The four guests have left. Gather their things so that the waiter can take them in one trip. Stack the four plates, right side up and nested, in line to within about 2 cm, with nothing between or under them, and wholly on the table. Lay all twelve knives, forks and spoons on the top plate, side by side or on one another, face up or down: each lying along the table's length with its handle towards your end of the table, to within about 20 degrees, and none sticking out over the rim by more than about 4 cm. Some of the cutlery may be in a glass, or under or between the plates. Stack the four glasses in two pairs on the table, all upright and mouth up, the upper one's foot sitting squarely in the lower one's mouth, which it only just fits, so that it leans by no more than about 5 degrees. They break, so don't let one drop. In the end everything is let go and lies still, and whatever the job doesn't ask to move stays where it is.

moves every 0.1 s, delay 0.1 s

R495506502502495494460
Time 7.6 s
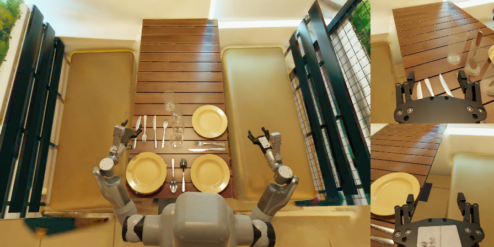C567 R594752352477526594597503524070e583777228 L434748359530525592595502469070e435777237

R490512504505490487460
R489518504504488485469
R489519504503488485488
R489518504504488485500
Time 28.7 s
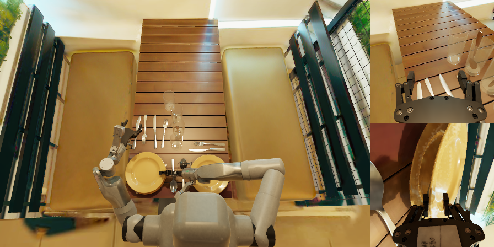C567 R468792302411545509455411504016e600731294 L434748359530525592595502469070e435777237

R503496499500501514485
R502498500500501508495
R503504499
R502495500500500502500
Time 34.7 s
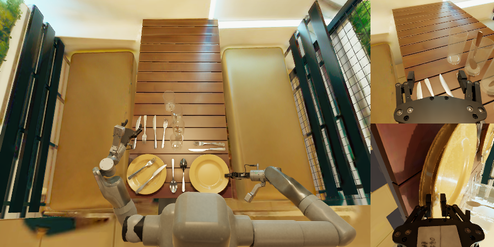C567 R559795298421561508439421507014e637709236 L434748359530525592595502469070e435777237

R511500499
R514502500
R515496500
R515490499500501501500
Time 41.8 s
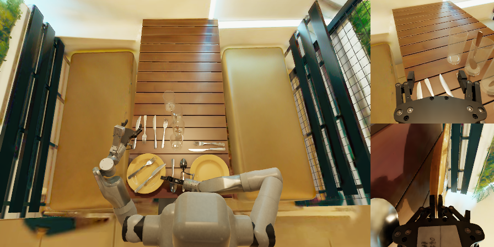C567 R468794297408530526471405509003e601743286 L434748359530525592595502469070e435777237

R499485499501500506498
R500493500
R499495500
R499495500
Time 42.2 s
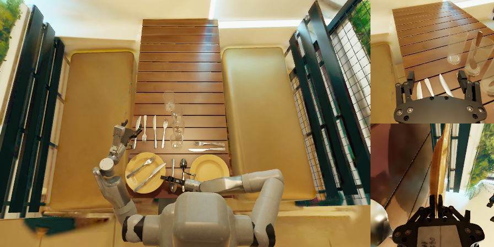C567 R468791296407526527476403508003e602744285 L434748359530525592595502469070e435777237

R499495500
R498495500
R498495500
R499496500
R499496499
R499496499
R499496500
R499497500
R499497500
R499497500
R499497500
R499497500
R499497500
R499498500
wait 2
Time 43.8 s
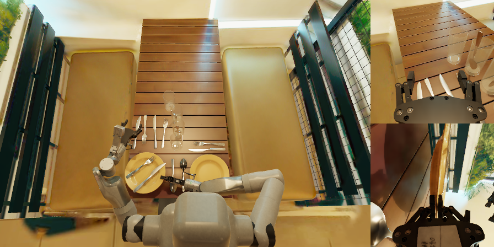C567 R468790296407525527476403508003e604742285 L434748359530525592595502469070e435777237

hold
R510492502501498500498
R519485503501496500498
R528484506501496499498 L501512504495498501463
R531486505500495499498 L502525508491495502463
R532488506500495499498 L505529510489494502475
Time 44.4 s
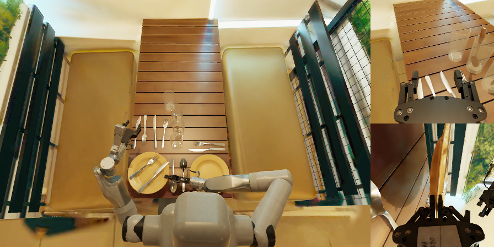C567 R477784297405525519476403506003e612735282 L433753361525531592596502473040e435777238

R533489507500496499498 L507531511488494501493
R534491507500496499498 L508530511488495501500
R535493507500495498498 L507531511488495501500
R535495507500495498498 L506530511489494502500
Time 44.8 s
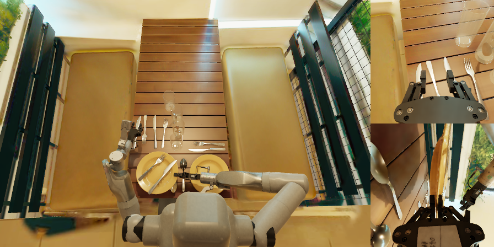C567 R490780298404526511474403504003e621725276 L435766365516548586598500482033e437777243

R535496508501496499498 L507531511488494502500
R536499509501496499498 L508531511488495501500
R536500509500496498498 L507530512489495501500
R536501510500496498498 L510530512488495500500e561498533
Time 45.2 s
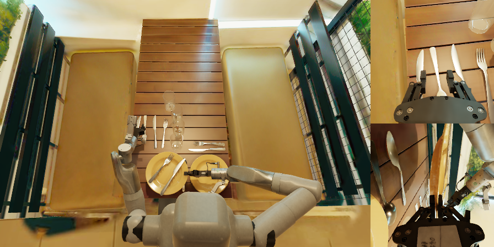C567 R503778300404527503473404501003e627719270 L435780369506562578600502491033e446777252

R536501509500496499498 L510531513487493499500e555493533
R537503509500496498498 L511533513487493499500e543490529
R537503509500496498498 L510530512488495499500
R536502509500497499498 L505517507494497499500
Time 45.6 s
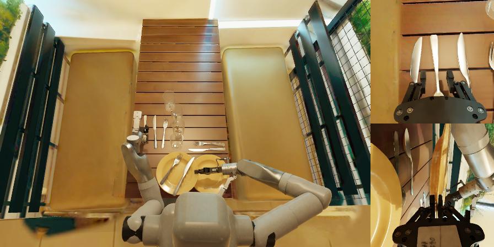C567 R517778302404528494472404498003e631715265 L437793373498576565600503500033e462775262

R535503508500497499498 L504503503
R536504508500496498498 L500500500
R536504508499496498498
R535505509499497499498
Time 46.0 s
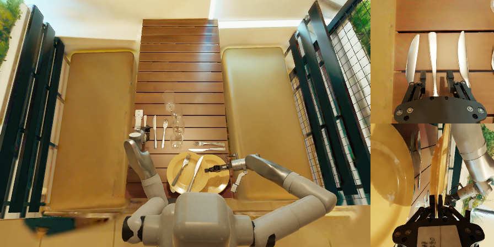C567 R531779303405529486471404496003e632713262 L438794374498577564600502501033e465774264

R535506509500496499498
R535508508500496499498
R533509508500496499498
R533512507499496499498
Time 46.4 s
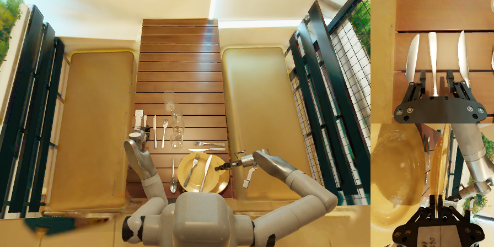C567 R545781305407530479471405493003e631713264 L438794374498577564600502501033e466774264

R532514506499496499498
R527518505499497498498
R522521505499497498498
R512520502
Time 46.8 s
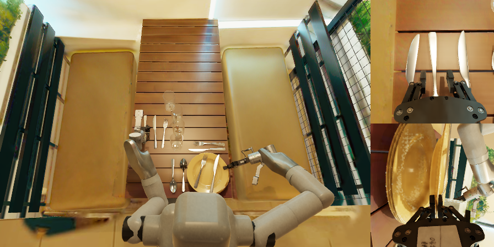C567 R556787307409531472470405491003e629715268 L438794374498577564600502501033e466774264

R504518501
R500514499501501494514
R499512499503501487510
R500504500505500484509
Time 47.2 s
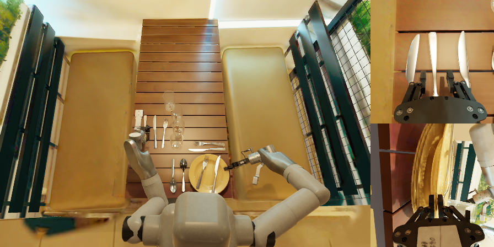C567 R557795307413541473460409489013e628715269 L438794374498577564600502501033e466774264

R502499502506500483500
R505497503505500486500e506482490
R508496503504501489500e504483493
R510498502502501493500
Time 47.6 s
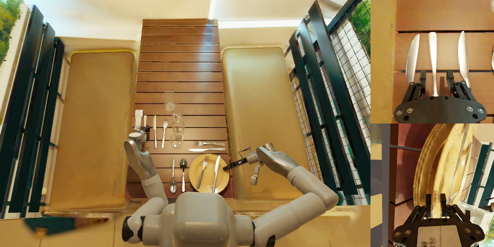C567 R558794308424560477442420483014e631710265 L438794374498577564600502501033e466774264

R510498502
R512501503
R515502504
R515497504499501500500
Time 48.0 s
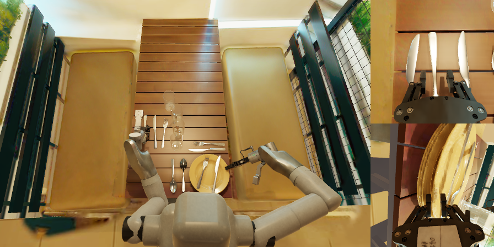C567 R561793309425561477441421482014e631707264 L438794374498577564600502501033e466774264

R514492504
R512495504499501500500
R508496503
R507496501
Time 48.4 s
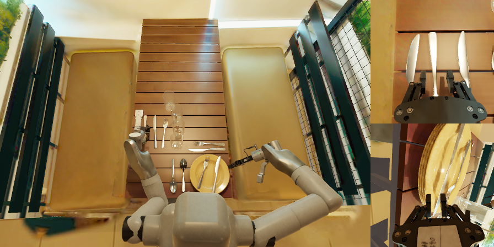C567 R564790310423560476443420483014e632707263 L438794374498577564600502501033e466774264

R506494501
R505495501
R504495501
R505495500
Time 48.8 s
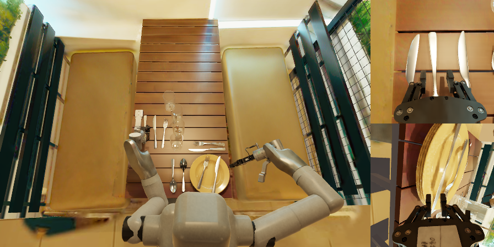C567 R565787310424560476443420483014e632706262 L438794374498577564600502501033e466774264

R505495501
R504498501e500493499
R503500500e500494500
R502502500
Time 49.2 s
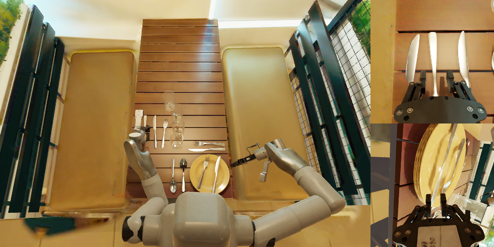C567 R566785310424560476443420483014e632704262 L438794374498577564600502501033e466774264

R501502500
R502502500
R502502500
R502502500
R502502500
R502502500
R502502500
R502502500
